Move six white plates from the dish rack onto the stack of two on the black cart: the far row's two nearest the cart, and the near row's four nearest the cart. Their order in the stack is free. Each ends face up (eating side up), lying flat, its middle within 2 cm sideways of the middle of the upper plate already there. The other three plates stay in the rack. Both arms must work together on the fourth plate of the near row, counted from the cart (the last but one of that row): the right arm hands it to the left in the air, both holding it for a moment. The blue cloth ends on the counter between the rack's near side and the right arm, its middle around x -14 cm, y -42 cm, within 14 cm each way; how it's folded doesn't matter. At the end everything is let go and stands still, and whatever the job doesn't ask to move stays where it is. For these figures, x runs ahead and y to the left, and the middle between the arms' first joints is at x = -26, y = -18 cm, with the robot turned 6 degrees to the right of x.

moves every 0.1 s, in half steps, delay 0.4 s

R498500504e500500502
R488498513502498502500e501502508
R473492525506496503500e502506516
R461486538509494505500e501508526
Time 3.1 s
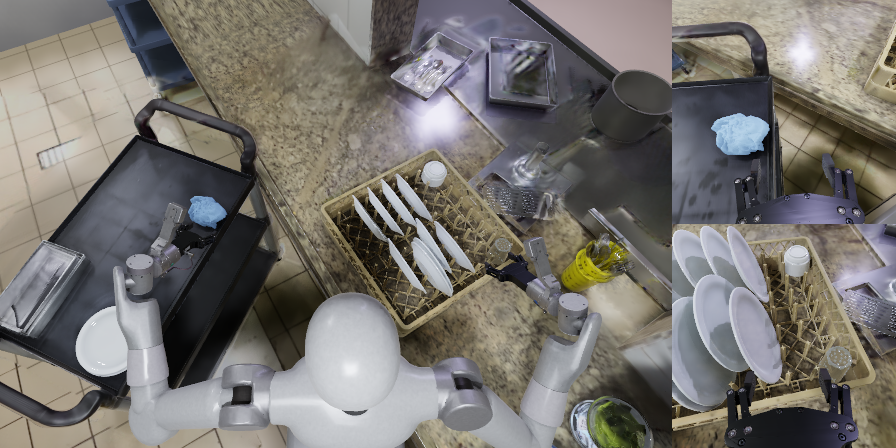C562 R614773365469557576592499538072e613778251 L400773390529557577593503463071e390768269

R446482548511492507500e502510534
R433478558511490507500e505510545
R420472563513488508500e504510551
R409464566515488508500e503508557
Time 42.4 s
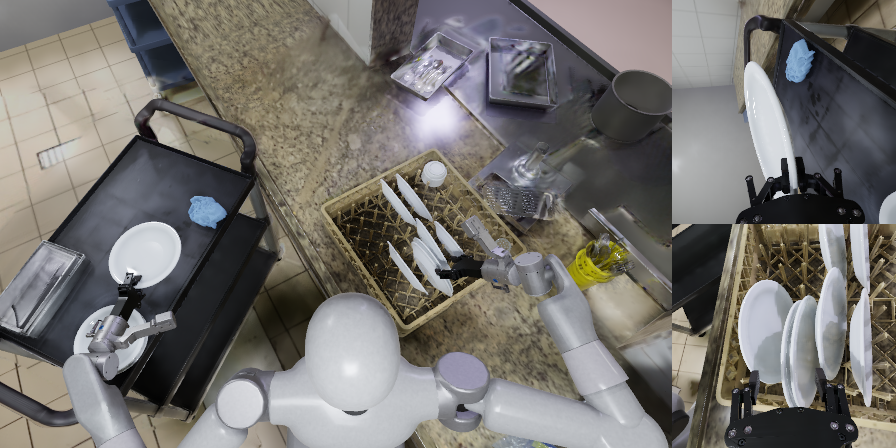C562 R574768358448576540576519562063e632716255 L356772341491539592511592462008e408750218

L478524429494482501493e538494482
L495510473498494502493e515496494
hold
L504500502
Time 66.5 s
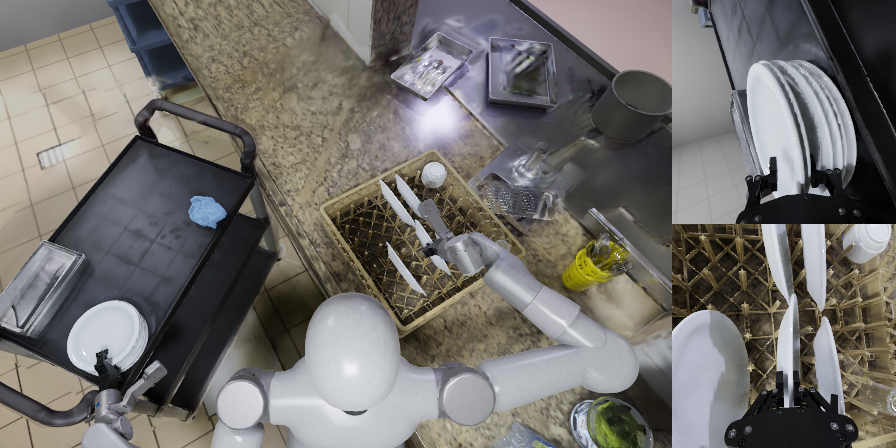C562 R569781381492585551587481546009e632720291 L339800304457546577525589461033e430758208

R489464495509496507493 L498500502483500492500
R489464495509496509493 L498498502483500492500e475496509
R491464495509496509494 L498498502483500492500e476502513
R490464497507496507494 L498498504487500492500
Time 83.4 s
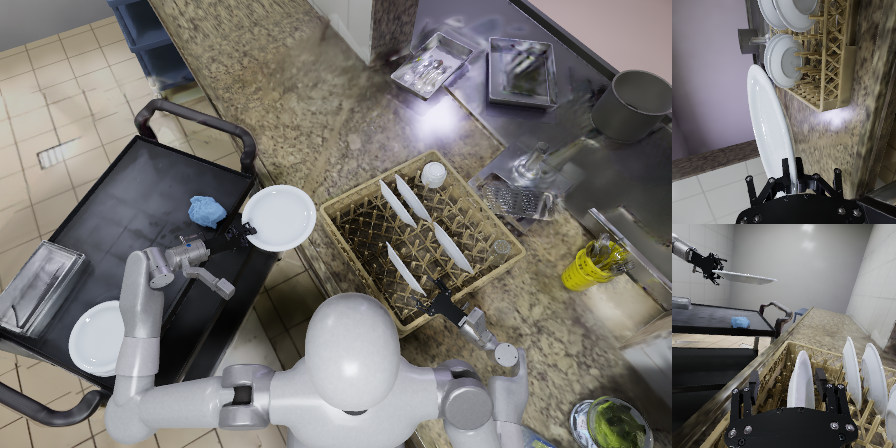C562 R556772344425488565565478572063e592774223 L443751377580529552475596485006e385756269

L409542501494458479495e540558434
L380558490492450479495e550554417
L351570468490442481495e558544400
L324580440486434486495e568530389
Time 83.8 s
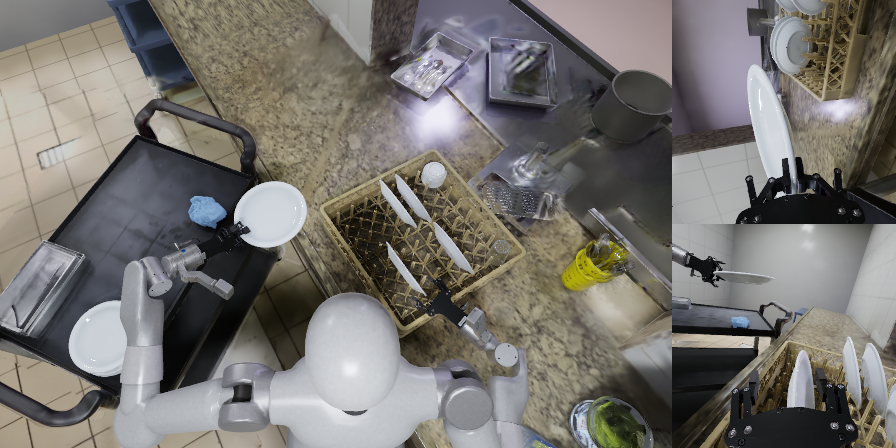C562 R556772344425488565565478572063e592774223 L435754380574521564488597481006e389763262

L304586408483428494495e575512380
L296582373480426500495e581494379
L298572339477426507495e583476383
L313552316476430513495e581460393
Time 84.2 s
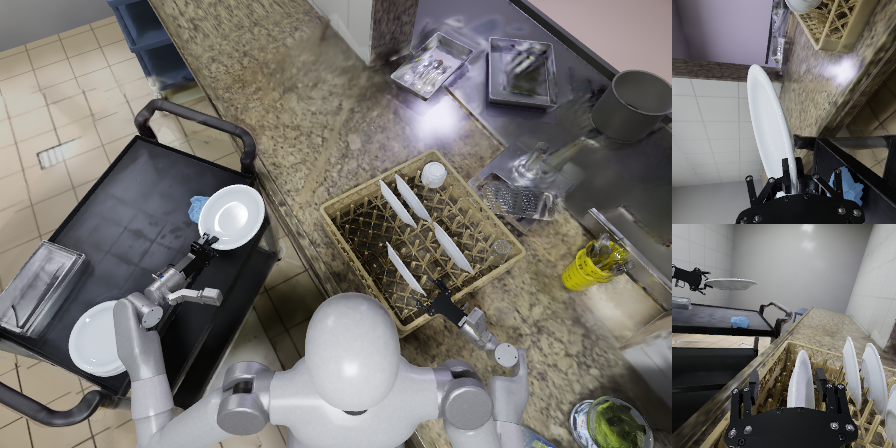C562 R556772344425488565565478572063e592774223 L404768374545519588510596474006e400771244

L336528307476436519495e578450407
L364506312475444521495e570446424
L395488334478456519495e557448442
L429480375482468516495e543458461
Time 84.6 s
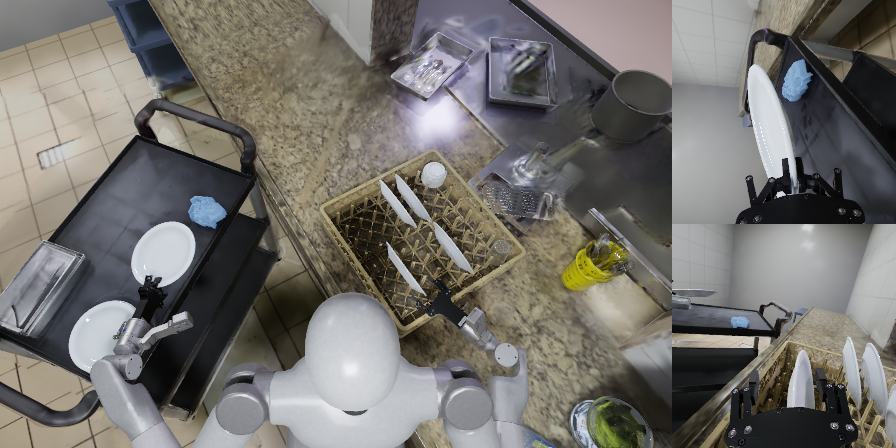C562 R556772344425488565565478572063e592774223 L358783339488535593522592469006e417767221

L461484425489482511495e525474477
L487492472495494505495e511488491
L498498496
hold
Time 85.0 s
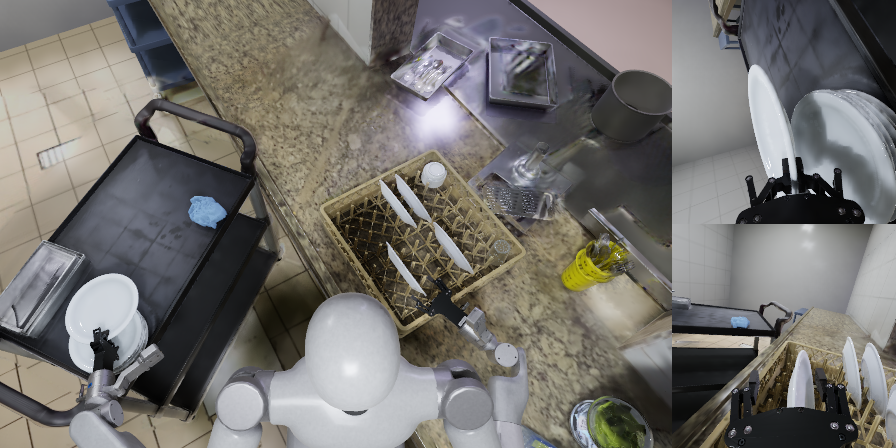C562 R556772344425488565565478572063e592774223 L339781309458543580522590463006e427760210

hold
hold
hold
hold
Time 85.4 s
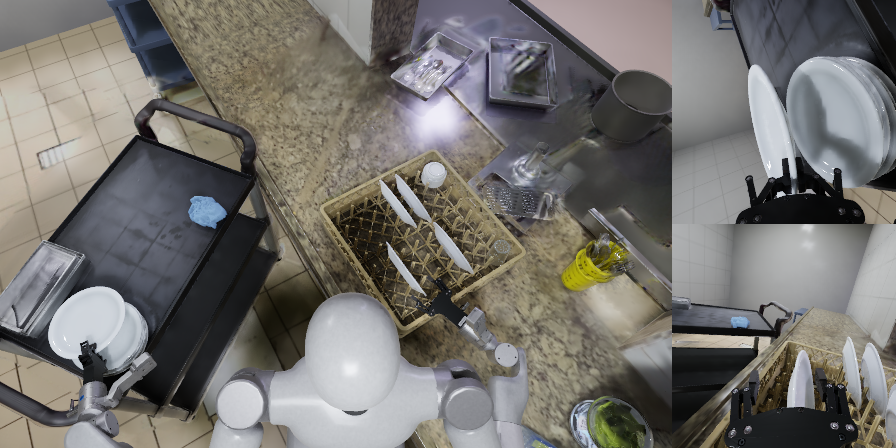C562 R556772344425488565566478572063e592774223 L338780306456543579521590462006e429758208

hold
R502512504497500496465 L502510498
R503524506491502493465 L503518494
R503526506491502493476 L505520495
R503526506491500493494 L503520494
R503528506491500493500 L503520494
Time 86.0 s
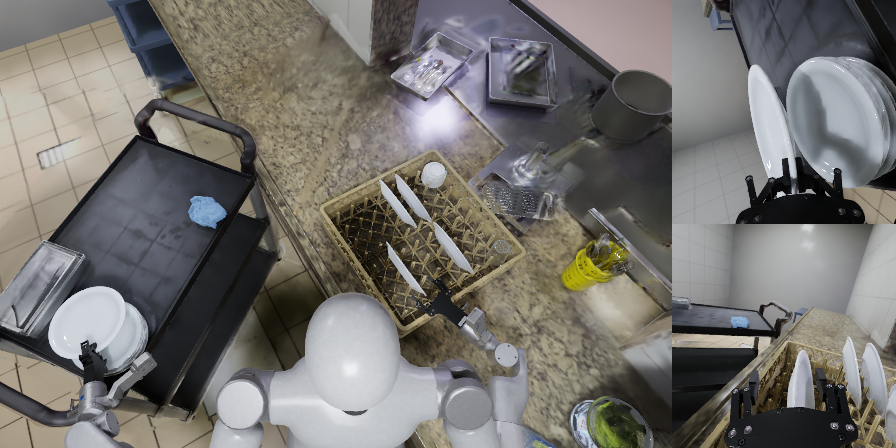C562 R557774345425490565566479572044e592774223 L338781306456544578520590461006e430758208

R503526506493500493500 L503520494502500500495
R503526508493500493500 L503520494
R503528508491500493500 L503522492
R501524508493500493500 L501520494
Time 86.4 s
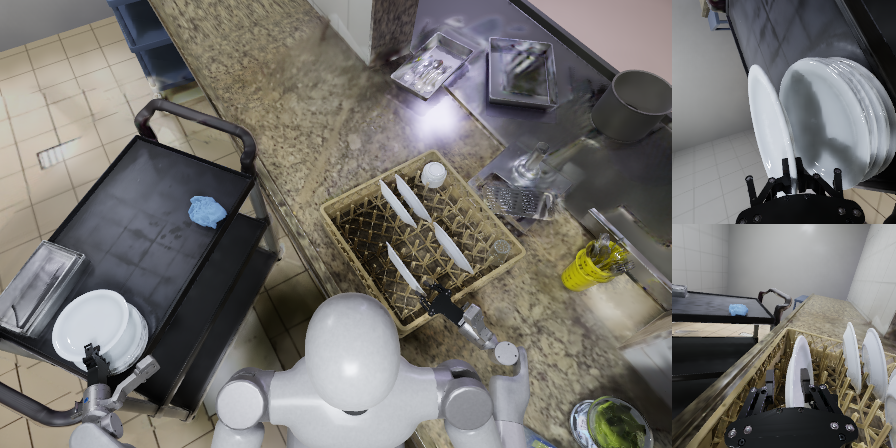C562 R558778346425497566566480573029e594774223 L339785305456544578520590461006e432759208

R497522512495500495500 L500520496
R492522515495500495500 L502522496
R490520515 L502522496
R488516515 L502522496
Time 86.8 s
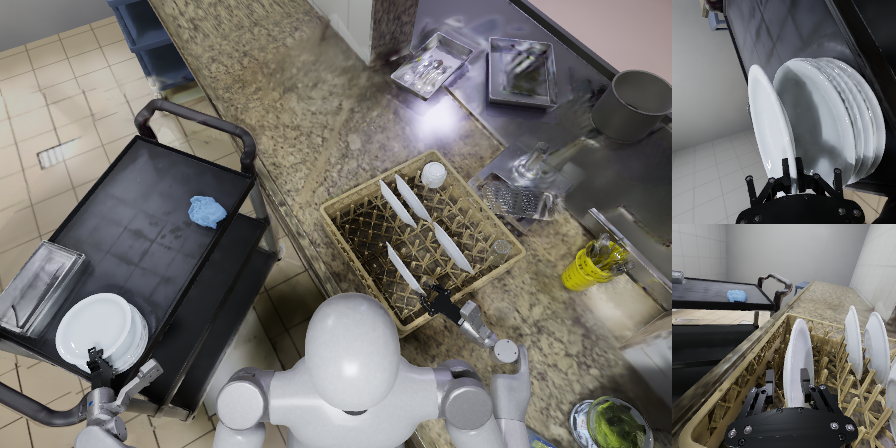C562 R559784347426504567565481573029e595773224 L339789304456543579520590462006e433761208

R484514518 L502522496
R484512518 L502522496
R491506511500500498471 L500512500502500500519
R496500503500500498471 L500504502502500500519
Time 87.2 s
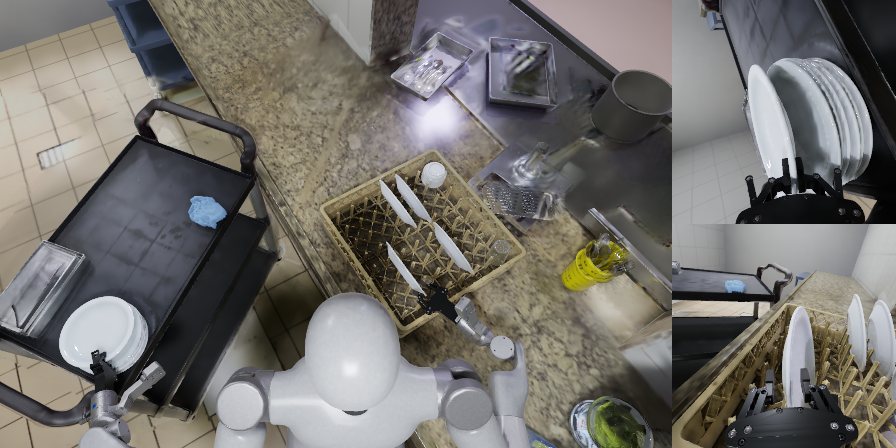C562 R557788350426508567565482574029e596775226 L339793303456543579520590462006e435762208

R496498500500500500483 L500504500500500500515
R498500500500500500494 L502504498
R498500500500498500494 L502504500
R498500500500498500494
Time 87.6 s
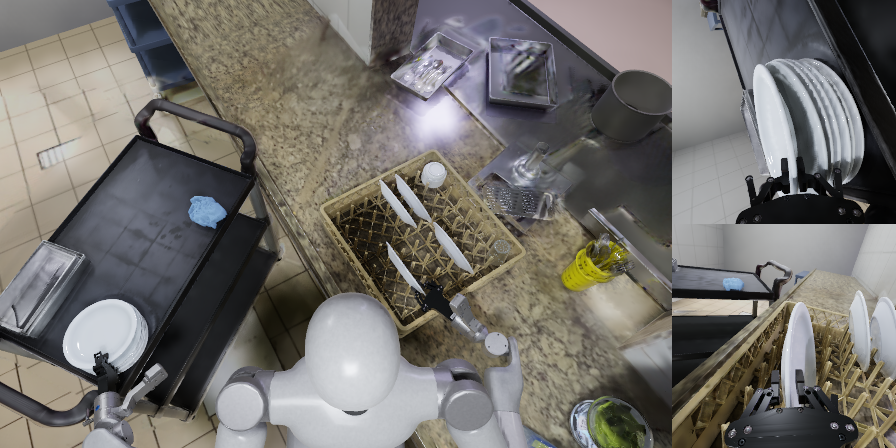C562 R556790352427508567565482573007e597776228 L339795303455542579519591463022e435763209

hold
R497488496504498502495 L500504500487500492500
R495478493509496505495 L500504502474500485500
R491470489513494508495 L498496504468502484500
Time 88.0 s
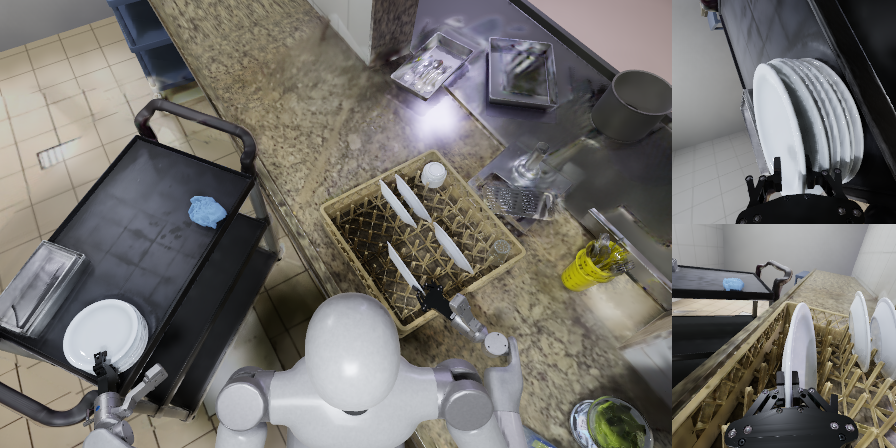C562 R556790352426508567565482574007e597776228 L340795302455542579519591463024e435763209

R493470491513494508495 L498498504468502484500
R493468493513494510495 L498500504469502486500
R493468493513494510495 L500500504469502486500
R495470495511496507495 L503494490479500489500e474494511
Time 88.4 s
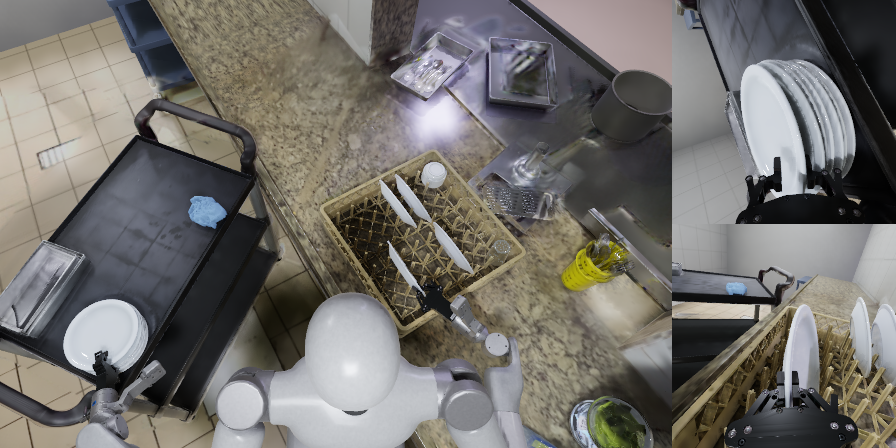C562 R555787351425503566564480574007e596777228 L340796302460558571528582450024e429758208

R495472495511496507495 L506488481490500497500e503516504
R497476496509498505495 L506488483498500500500
R498478498509498505495 L510490481
R497474496509498505495 L513490479
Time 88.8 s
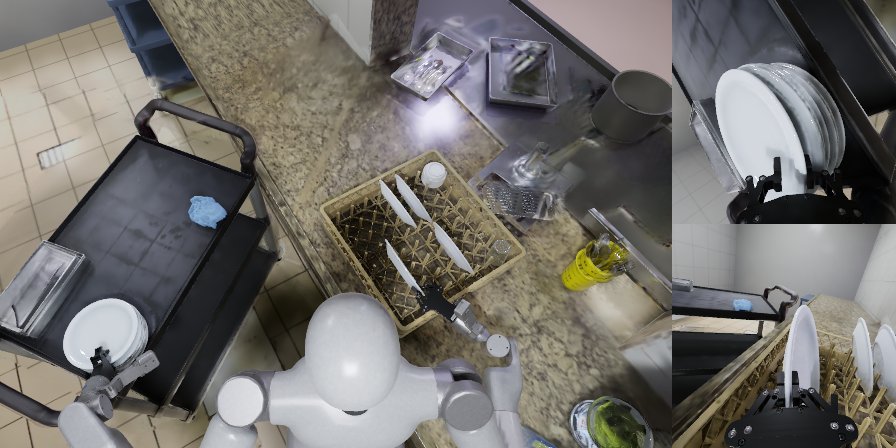C562 R553782349422493562562478575007e595778229 L340797301468575558536566434024e420751209

R496476498509498505495e507498505 L511490477e521516496
R495474495511496507495e509498505 L506482487498498500516e512516499
R495474493509494507495 L500472496500498500516
R497478496507496505495 L500476498500500500511
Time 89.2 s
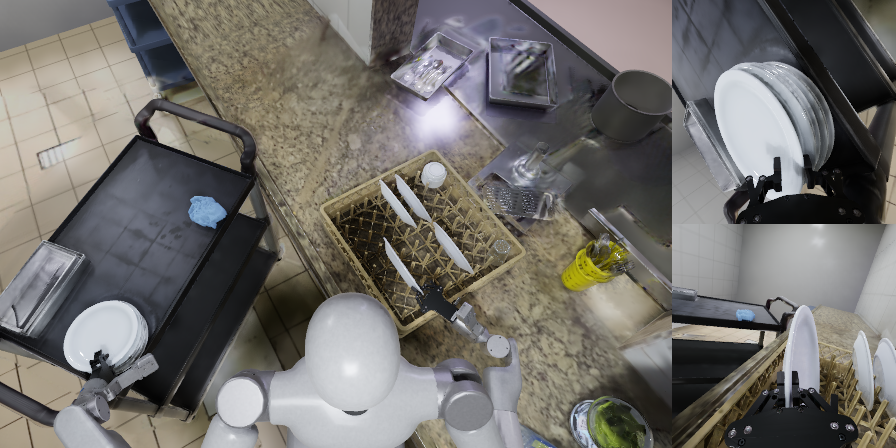C562 R552778348421488560561475575007e595778229 L343795298468575557536566433024e422753209

R496478498509498505495 L498478500
R496474498511496505495 L500474504
R496476498511498505495 L498474504
R496476498509498505495 L498476502
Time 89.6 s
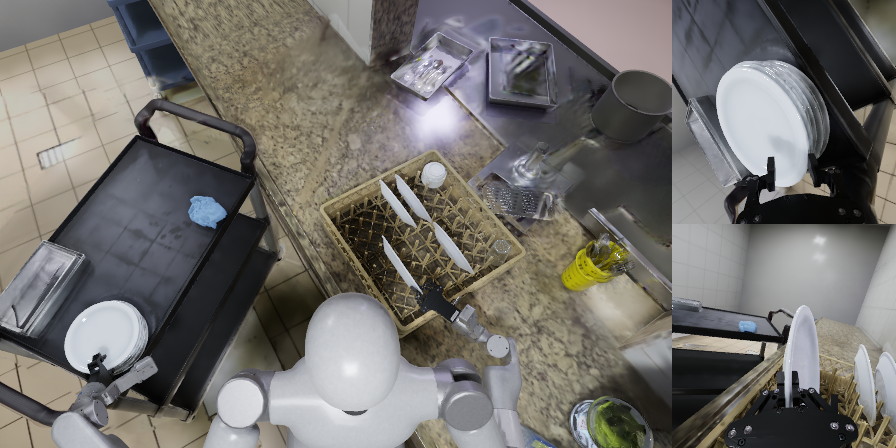C562 R551775347420482558560474576007e596778230 L343790297468575557536566434039e423753209

R496474498509496507495e515496508 L498474502
R496474498511496507495e519494510 L496476503
R498488500506498503495 L498488502
R500494500
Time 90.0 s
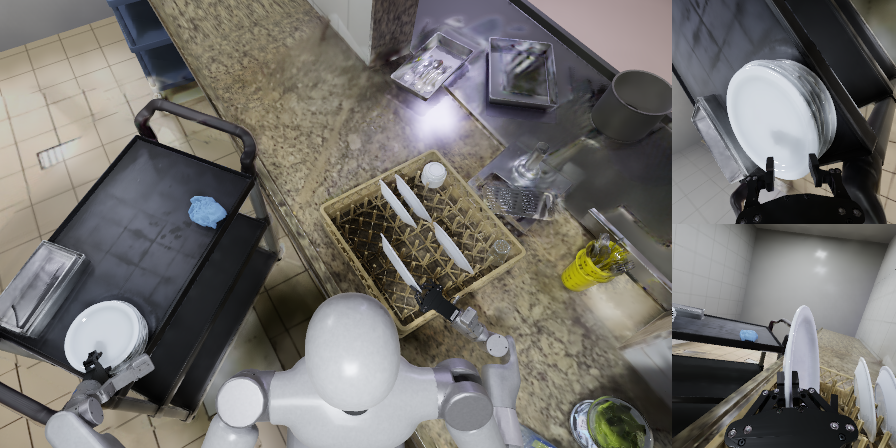C562 R550772346420477555559472575007e596779231 L343785297468575557536566434040e421751209

R502494500 L498502496
R502494500 L498502496
R502494500 L498502496
R502494500
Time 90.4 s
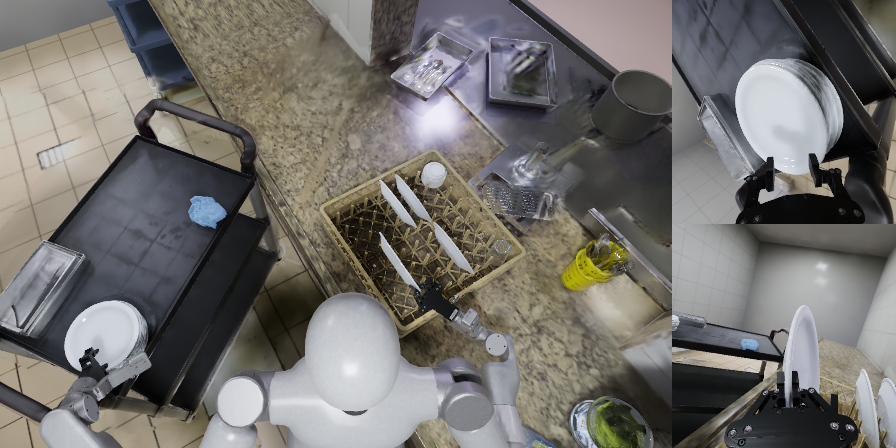C562 R550769346419473552559470575007e598779232 L342782298468575557535566434040e420750209

R502494500
R500496500
hold
hold
hold
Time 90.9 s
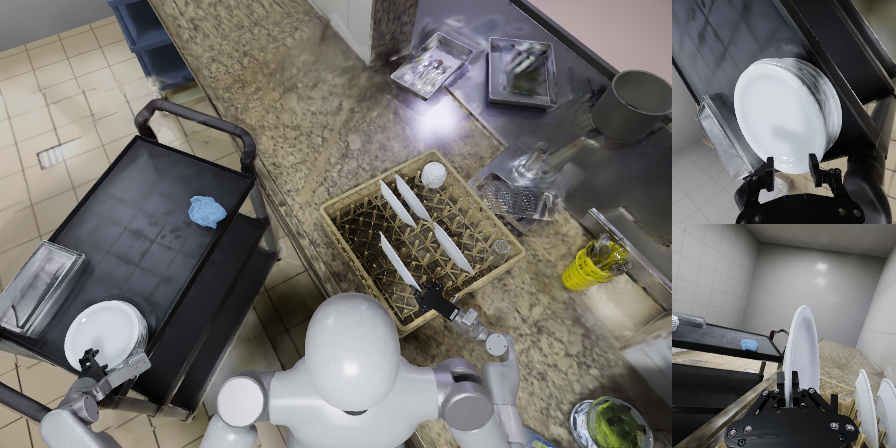C562 R550769346419472552559470575007e598779232 L342782298468576557536565433040e420750209

hold
R496500503e500504504
R479502508502496498495e498512514
R456504513505490495495e496524530
R435504520505486491495e494536546
R418502524507484489495e491544559
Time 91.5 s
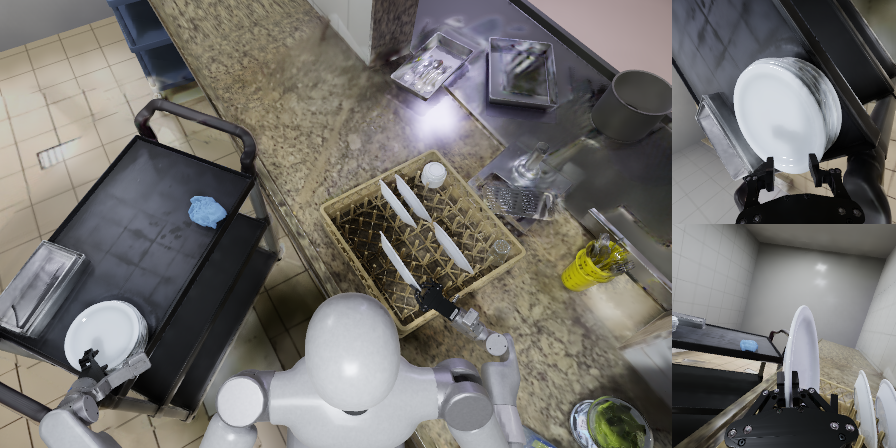C562 R550769346420472552559470575007e598780233 L342782298468576557536565433040e420750209

R402496528514482486495e489548575
R388492531516480482495e489548591
R379488532521478476495e489544605
R376484529525478473495e486538615
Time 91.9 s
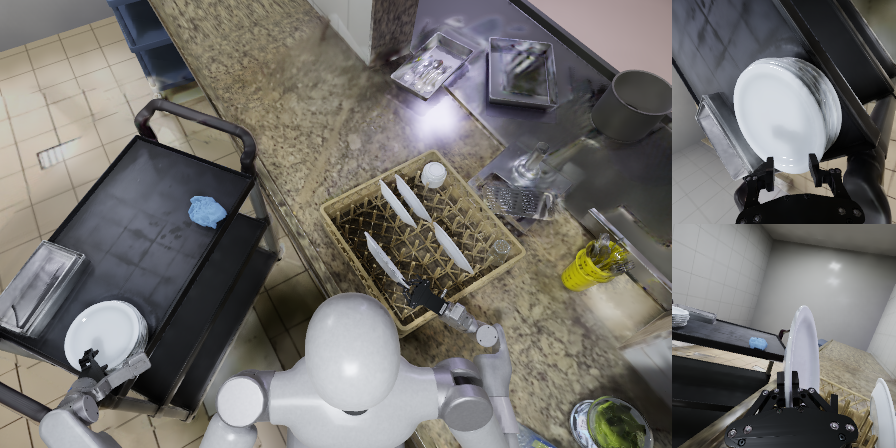C562 R537771349413477544550464579007e597785241 L342782298468576557536565433040e420750209

R376478529528480469495e485530623
R378476528532484466495e485518627
R386472527539486464495e484506629
R394470525541488465495e484494629
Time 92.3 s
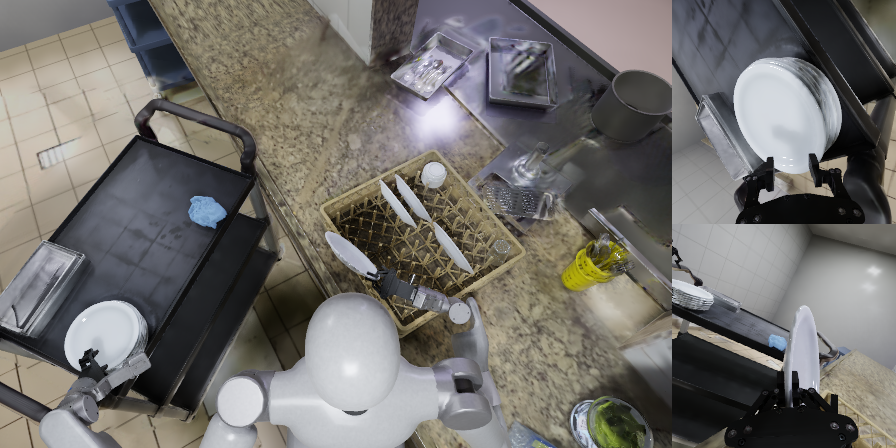C562 R513772354405489528529447580007e595793259 L342782298468576557536565433040e420750209

R406468529543492465495e485482625
R418468528544496467495e486472615
R430466528544500471495e488466603
R442468527542502473495e489462591
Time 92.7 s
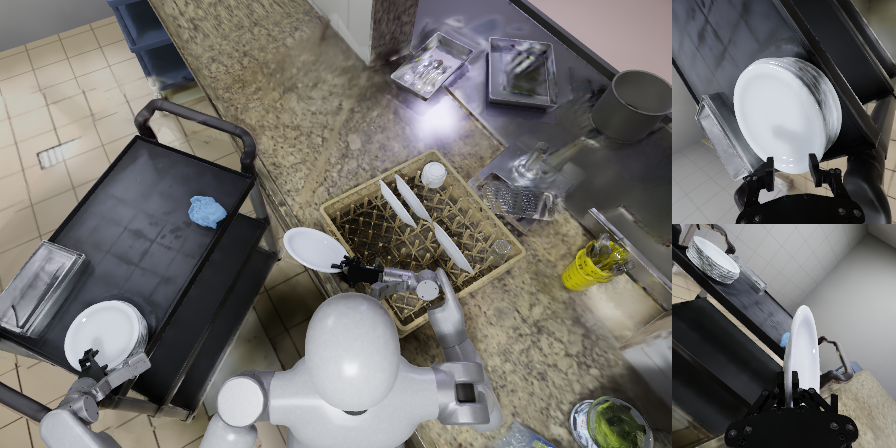C562 R487770359402513518501423563007e592794285 L342782298468576557536565433040e420750209

R454468527537502476495e488462579
R465468524532502482495e490464563
R476474519524502487495e492472545
R486482514515502494495e495482528
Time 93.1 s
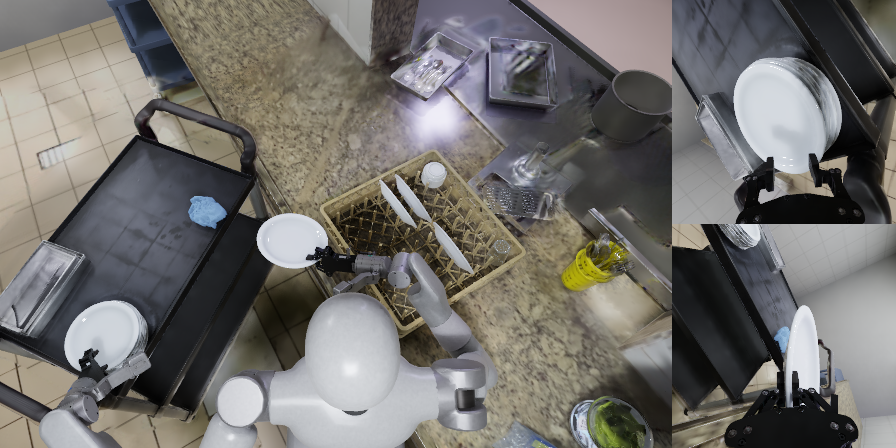C562 R475767364406527523484411542007e590789303 L342782298468576557536565433040e420750209

R495490509508502499495e499492512
R499494506
R501496506
R501496506
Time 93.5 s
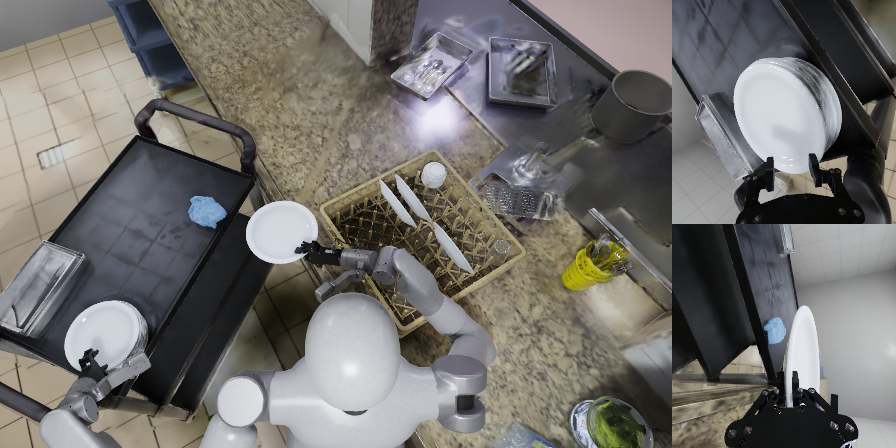C562 R470763367410532528475407527007e589784312 L342782298468576557536565433040e420750209

R501498506
R500498504
hold
hold
hold
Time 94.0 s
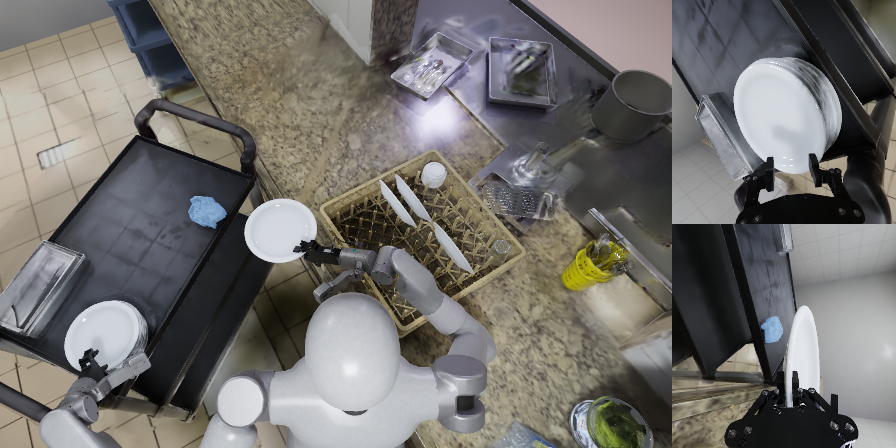C562 R470762367410532529475407526007e589783313 L342782298468576557536565433040e420750209

L510504517504504498500e498508504
L541516563511518493500e486526516
L586524625520538486500e471548537
L628516675528556483500e457566557
L667494701534568484500e448574576
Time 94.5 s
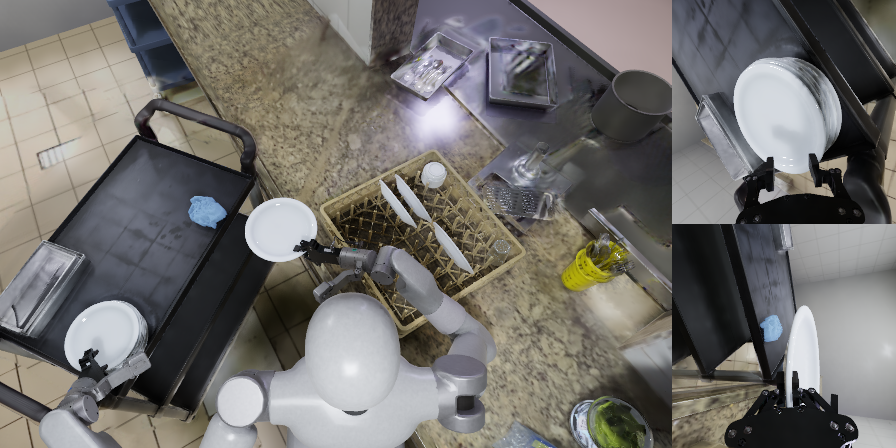C562 R470762367410532529475406526007e589783313 L342783298468576557536566434040e419752211

L697462701540576487500e445570592
L720432684543582491500e443560604
L724412648543582497500e444546610
L715404607540578503500e448530611
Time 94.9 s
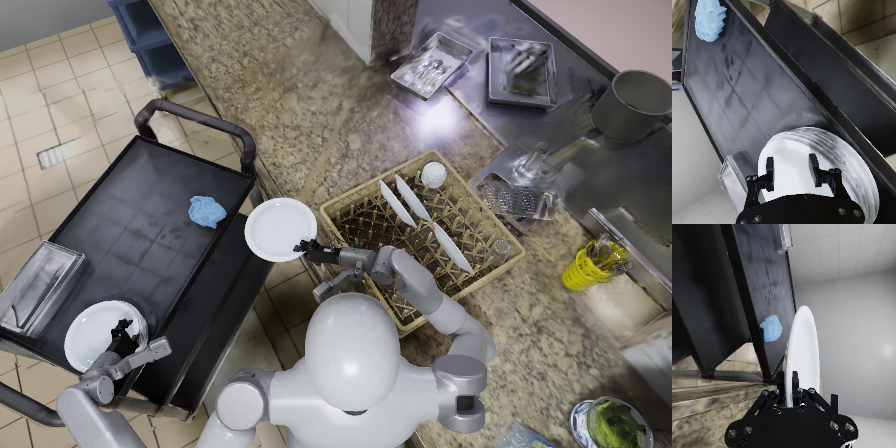C562 R470762367410532529475406526007e589783313 L366786329501566575520574435040e412761220

L691406567536570506500e454516601
L657418535529560510500e461504586
L613438514521544509500e472496565
L566464504513526506500e485496539
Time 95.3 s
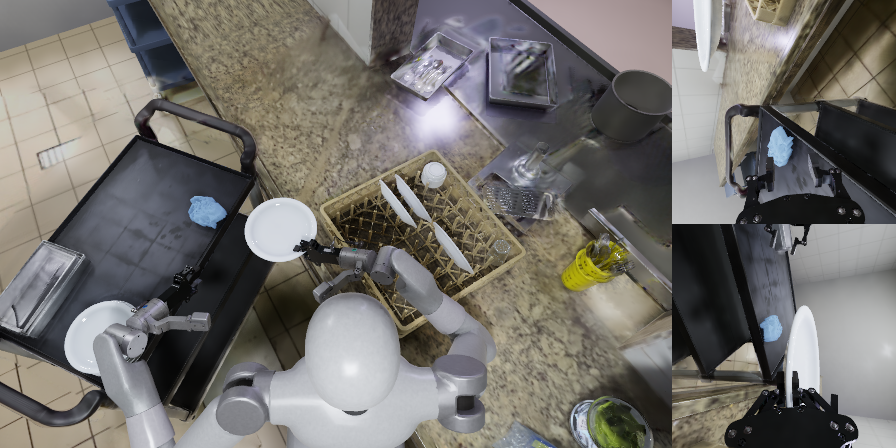C562 R470762367410532529475406526007e589783313 L411771360548543577491589456040e401770239

L528486501506510503500e494500515
L510494499
L504496498
hold
